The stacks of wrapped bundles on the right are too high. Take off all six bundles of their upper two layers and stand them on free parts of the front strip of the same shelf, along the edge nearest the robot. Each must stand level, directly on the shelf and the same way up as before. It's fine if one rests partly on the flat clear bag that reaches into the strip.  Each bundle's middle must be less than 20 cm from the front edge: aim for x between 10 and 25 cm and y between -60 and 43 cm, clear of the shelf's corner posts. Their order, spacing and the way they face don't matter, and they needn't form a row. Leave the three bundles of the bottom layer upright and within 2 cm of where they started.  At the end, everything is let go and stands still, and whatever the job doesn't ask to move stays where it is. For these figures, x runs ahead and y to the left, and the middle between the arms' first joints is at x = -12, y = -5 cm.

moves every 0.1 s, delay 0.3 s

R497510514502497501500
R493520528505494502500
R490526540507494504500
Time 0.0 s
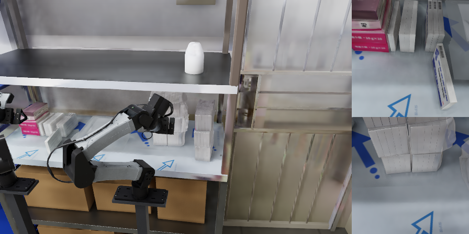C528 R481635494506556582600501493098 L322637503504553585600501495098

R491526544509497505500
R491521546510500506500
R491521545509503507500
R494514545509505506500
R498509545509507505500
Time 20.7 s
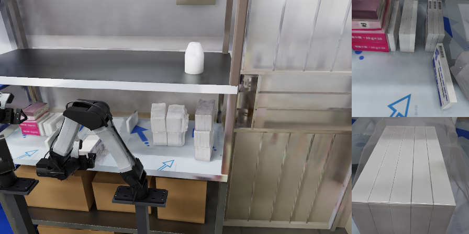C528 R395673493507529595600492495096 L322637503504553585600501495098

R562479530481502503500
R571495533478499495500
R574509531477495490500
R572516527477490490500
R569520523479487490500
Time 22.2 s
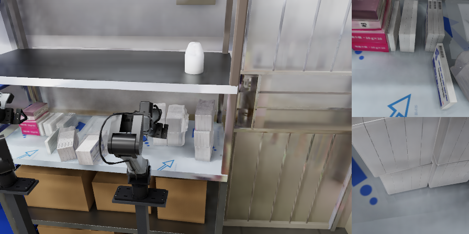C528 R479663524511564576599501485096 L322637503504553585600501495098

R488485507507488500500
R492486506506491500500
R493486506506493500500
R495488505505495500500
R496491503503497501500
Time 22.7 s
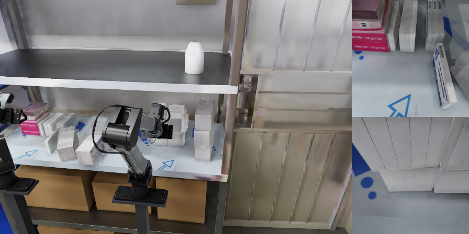C528 R477664525498565576600501502096 L322637503504553585600501495098

R498495501
R500498500
hold
hold
hold
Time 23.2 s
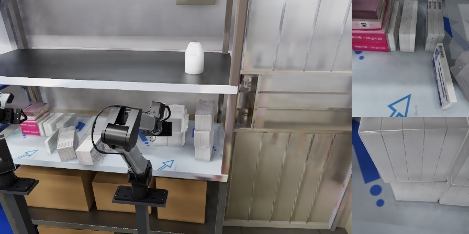C528 R475661526494561579600502507096 L322637503504553585600501495098

hold
R502500515
R504500531499502500500
R504502537
R502505532498503500500
R500506526499503500500
R500505525
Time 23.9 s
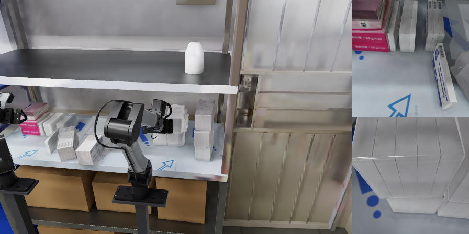C528 R476660534494561579600502507096 L322637503504553585600501495098

R499504519
R499503513
R498502504499502500460
R498501499500502500460
R498499492501502500460
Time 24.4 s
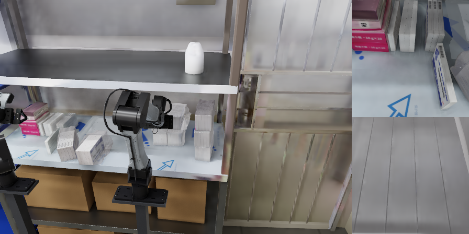C528 R476661543494561579600502506096 L322637503504553585600501495098

R499498485501502500460
R499495479502502500460
R499492478502502500460
R500492477
R501493475
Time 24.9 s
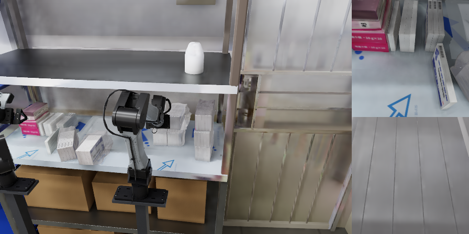C528 R476659540494560580600501506068 L322637503504553585600501495098

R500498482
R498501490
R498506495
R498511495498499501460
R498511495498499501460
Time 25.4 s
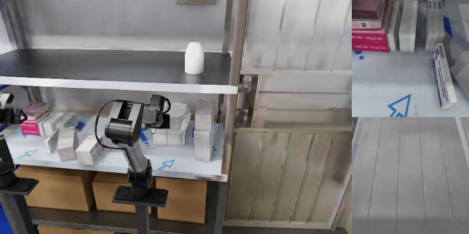C528 R476653533496558582600500504070 L322637503504553585600501495098

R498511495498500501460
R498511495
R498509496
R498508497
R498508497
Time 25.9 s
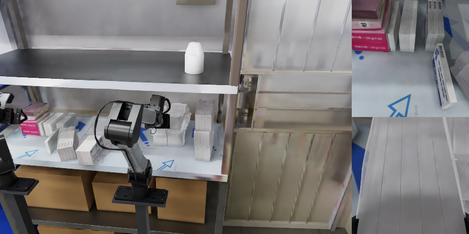C528 R476654533496557582600500504070 L322637503504553585600501495098

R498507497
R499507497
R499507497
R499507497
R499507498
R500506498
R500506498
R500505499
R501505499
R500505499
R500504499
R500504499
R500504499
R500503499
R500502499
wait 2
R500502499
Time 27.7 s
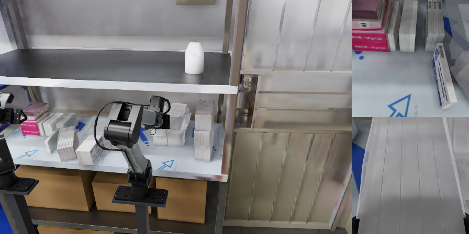C528 R476654533496557582600501504069 L322637503504553585600501495098

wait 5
R500504499499500500520
R500507499498500501520
R500512502497499501517
R503492517505498497500
R504479527510498494500
R504478530511498494500
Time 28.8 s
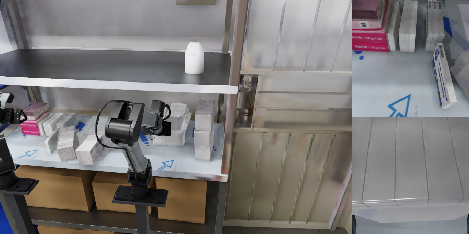C528 R475667528494569572600507502087 L322637503504553585600501495098

R505470530512498494500
R507462529514498493500
R507453528517498493460
R506447528518497492460
R504447523518497493460
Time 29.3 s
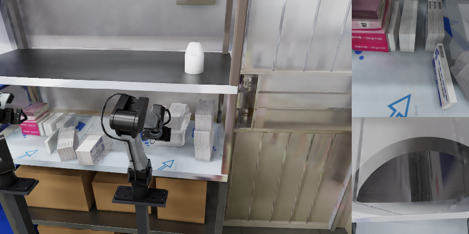C528 R475673530494571570600508501079 L322637503504553585600501495098

R504445519519497493460
R505440515519497493460
R505437513519497493490
R505441516519496493490
R505445521519496493490
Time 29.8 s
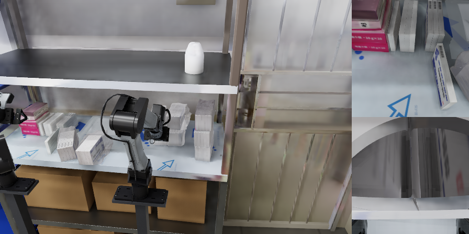C528 R475671529495571570600507500070 L322637503504553585600501495098

R505450522518496494490
R505451522517496494490
R505451522517496494490
R505451522518496494490
R504453521517496494490
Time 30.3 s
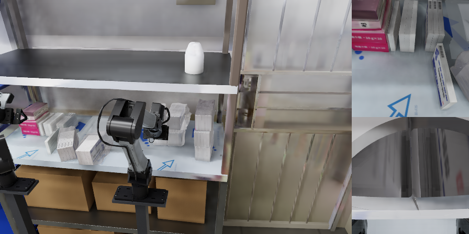C528 R475669527495570571600507500070 L322637503504553585600501495098

R503462518513497495490
R502475512508498497490
R501488506503499498490
R501496502
R501498501
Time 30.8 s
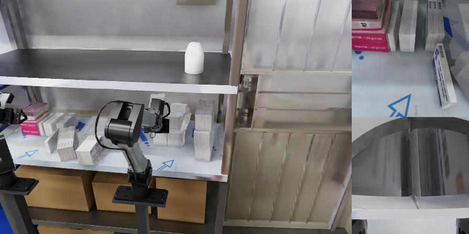C528 R476657532495559580600502504070 L322637503504553585600501495098

hold
hold
hold
R497500503
R494501505497500500490
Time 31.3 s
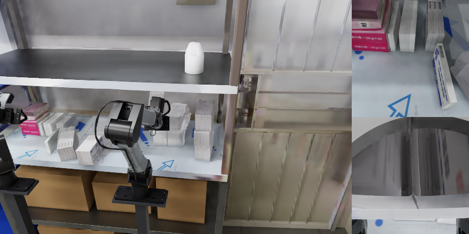C528 R476656532495559581600501505070 L322637503504553585600501495098

R494509505494501500490
R494520503491501500490
R497531500489502500490
R499535499488503500490
R499535498488503500490
R499535497488502500490
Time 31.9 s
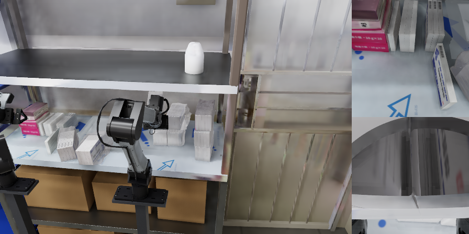C528 R474659534494563577600501506070 L322637503504553585600501495098

R499531496489502500490
R499528496490502500490
R499519497494502499490
R499512498496502499490
R499508498497502499490
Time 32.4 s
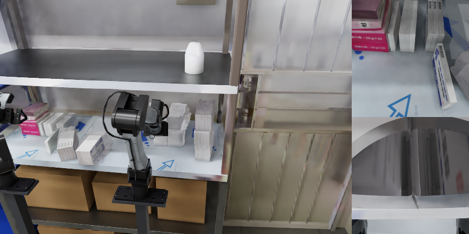C528 R474670533495573568600502505070 L322637503504553585600501495098

R499508498497502500490
R499508498
R499508498
R500508498
R500507497
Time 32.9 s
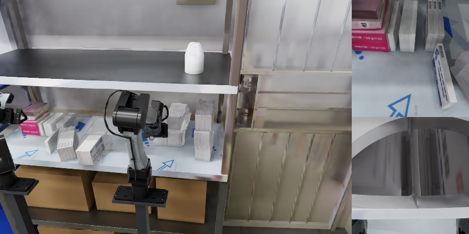C528 R473672533495574567600502505070 L322637503504553585600501495098

R500507496
R500507496
R500507496
R500507496
R501506496
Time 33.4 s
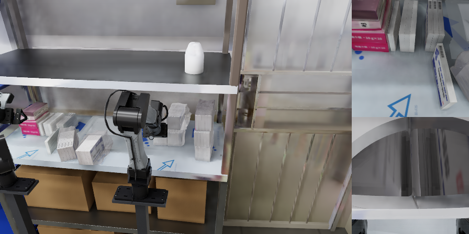C528 R473672534495574567600502504070 L322637503504553585600501495098

R500505493
R499503490
R500500485499500500527
R500498480501500500527
R500491476505500500522
R500481477510499499500
R501472476514499500500
R501468475516499500500
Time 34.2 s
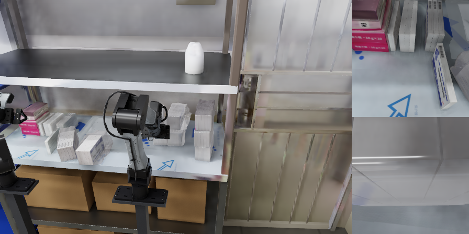C528 R473672530496574567600502504095 L322637503504553585600501495098

R498479482512497501500
R495491490506496501500
R495503494501496502500
R495504494500496501500
R496504495500497501500
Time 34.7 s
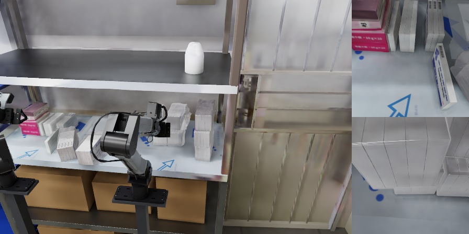C528 R474660523499561579600500501095 L322637503504553585600501495098

R496503495500497501500
R497502496
R498500498
R498500499
hold
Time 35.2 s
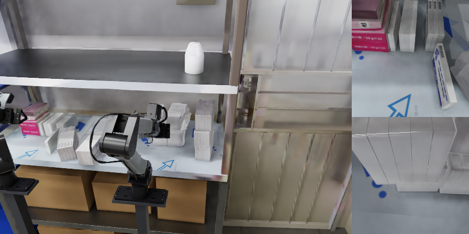C528 R474661522497562579600501503095 L322637503504553585600501495098

hold
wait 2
R499496518
R498493537501501500500
R500489545503502499500
R503487543503503499500
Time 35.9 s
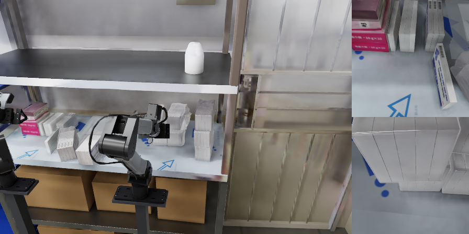C528 R473662522496562579600502504095 L322637503504553585600501495098

R505485539504504499500
R505486538504504499500
R504487529504504499500
R504486521504504499500
R503484514505503499460
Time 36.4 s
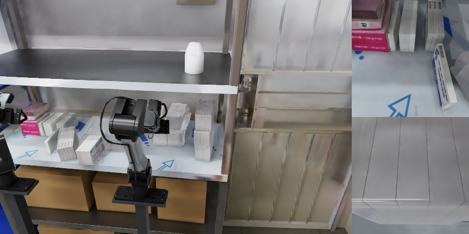C528 R472663536494563578600502506095 L322637503504553585600501495098

R503481511506503499460
R502482503505503500460
R501482497505503500460
R501479491506502500460
R502478487507502500460
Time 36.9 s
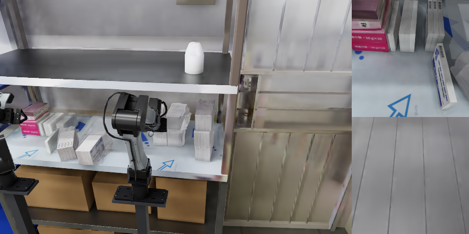C528 R472663537495563578600502505068 L322637503504553585600501495098

R502479484506502500490
R502481482505502500490
R503483490504501500490
R502485498505501500490
R501487504505500500490
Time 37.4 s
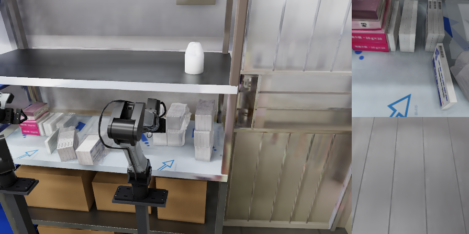C528 R472660530496562579600502504068 L322637503504553585600501495098

R501489504504500500490
R501488505504500500490
R501488505504500500490
R501488505504501499490
R501489505504501499490
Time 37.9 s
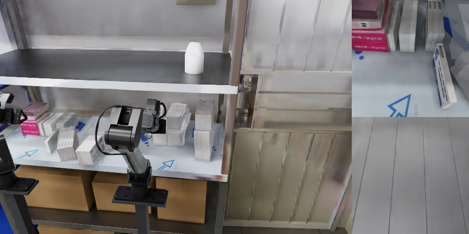C528 R472659528496562579600502504068 L322637503504553585600501495098

R502490505503501499490
R501493504
R501494503
R501494503
R502494503
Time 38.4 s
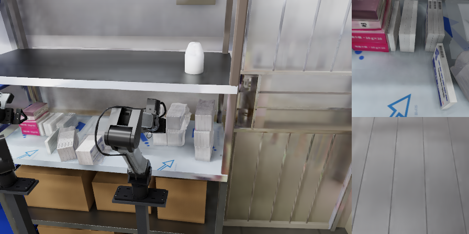C528 R472658529496560580600502504068 L322637503504553585600501495098

R502495502
R502497501
hold
hold
hold
hold
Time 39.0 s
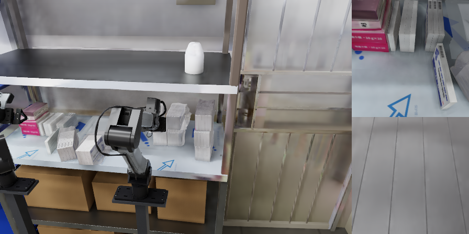C528 R472656529497559581600501503068 L322637503504553585600501495098

hold
R482503496500496500490
R464505492499493501490
R449520485497491501490
R446539478493492500490
R465565472490499499490
R485578469489504498490
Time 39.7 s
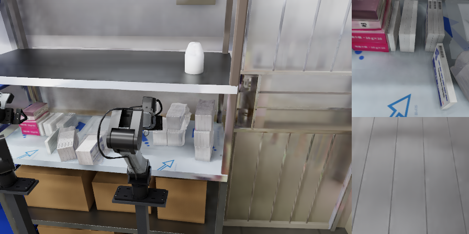C528 R462653529490556582599501511068 L322637503504553585600501495098

R504575475491508498490
R510568479492508498490
R509551486495506499490
R506540488495503499490
R504530487495502498490
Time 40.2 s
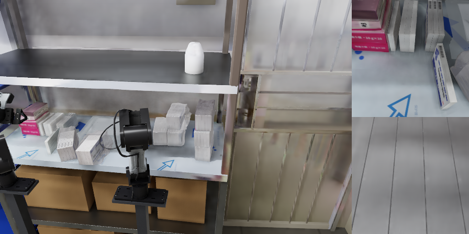C528 R452673523488558580599502513068 L322637503504553585600501495098

R503524486494501498490
R503520486494501498490
R503518486495500498490
R503518486495500498490
R503519486495500498490
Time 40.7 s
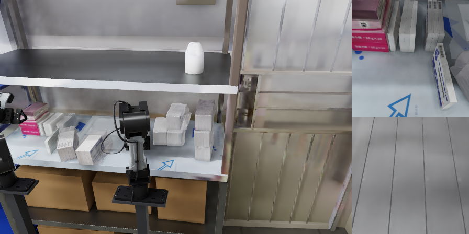C528 R453678524490558581599502510068 L322637503504553585600501495098

R502516488495500498490
R501509493
R501502498
R501502499
hold
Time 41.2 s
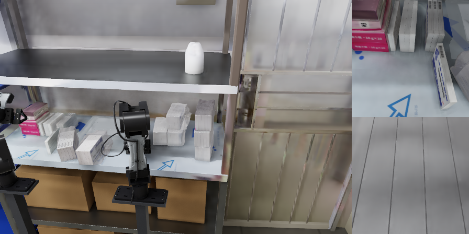C528 R453683521491561579599501510068 L322637503504553585600501495098

hold
hold
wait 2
R501501498500500500529
R501501497500500500530
R500489492502500501524
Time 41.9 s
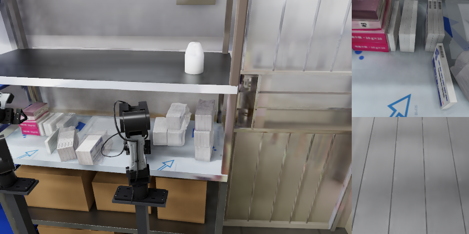C528 R453683520491562578599501510070 L322637503504553585600501495098

R500479487503500501500
R500463485504500501500
R499455486504500502500
R507444493504502502500
R515433502505504502500
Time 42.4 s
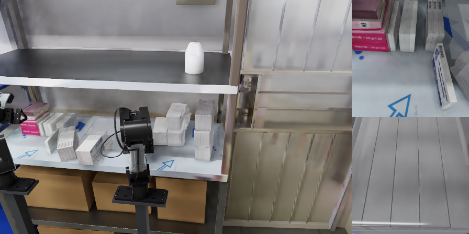C528 R454678514492562578599500510096 L322637503504553585600501495098

R534440502505505501500
R548449501505505501500
R555463496504503500500
R552468493504499500500
R550469489506497499500
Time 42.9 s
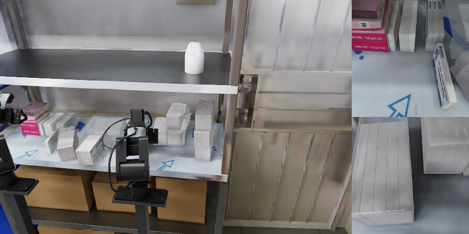C528 R468659512503560580600500496096 L322637503504553585600501495098

R549469488507496499500
R549471485509495499500
R551472483510494499500
R551475483512492499500
R551476484513491498500
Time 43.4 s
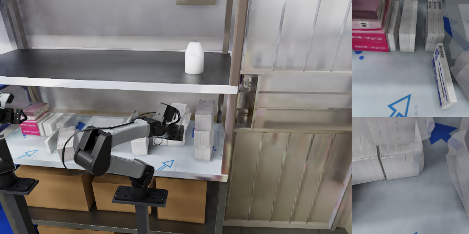C528 R499651506518558579598500478096 L322637503504553585600501495098

R546476491515488496500
R542476497516487494500
R523476503513487493500
R506480505510490495500
R497482506507492496500
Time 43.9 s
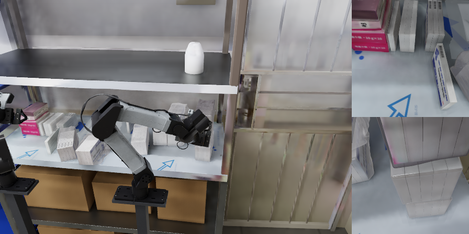C528 R526648497518550584597504477096 L322637503504553585600501495098

R498484504506494498500
R499485503505496498500
R499487503505497499500
R499491502504497500500
R499494501
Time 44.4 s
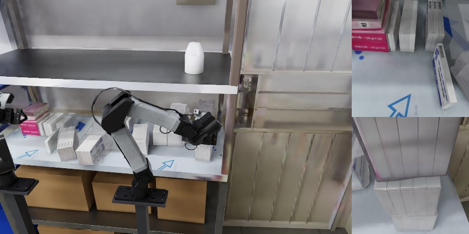C528 R527645497515546588598501483096 L322637503504553585600501495098

R500497500
hold
hold
hold
hold
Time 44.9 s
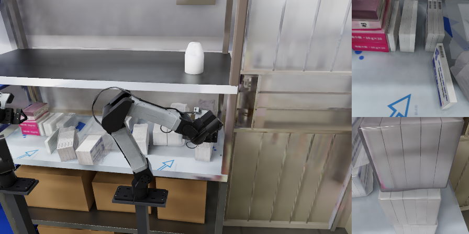C528 R526643498513542590599501486096 L322637503504553585600501495098

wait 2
R500507512498501503500
R499513524498501505500
R504508530498502504500
R507505528498504504500
R508504523498505504500
R509502521498505503500
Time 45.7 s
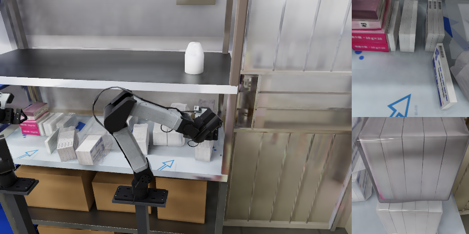C528 R527643504511541590599499488096 L322637503504553585600501495098

R509501521498505503500
R508501521498504502500
R507502515498504502500
R507501510499505501500
R505495505500504499460
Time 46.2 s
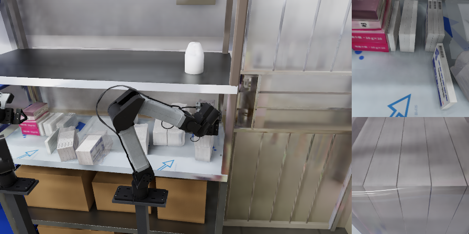C528 R529643514511543590599502487096 L322637503504553585600501495098

R502489503501503498460
R500485499502503497460
R500479495503503497460
R497480488503503497460
R495482483504502498460
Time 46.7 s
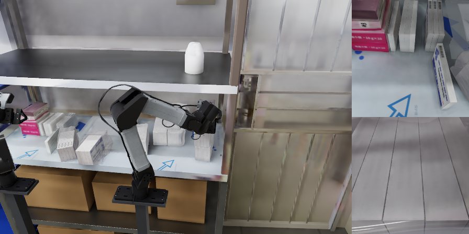C528 R530643515512543589599502485068 L322637503504553585600501495098

R494484478504500498490
R490488477503498499490
R490490486503496497490
R491489496503496495490
R492489502503495495490
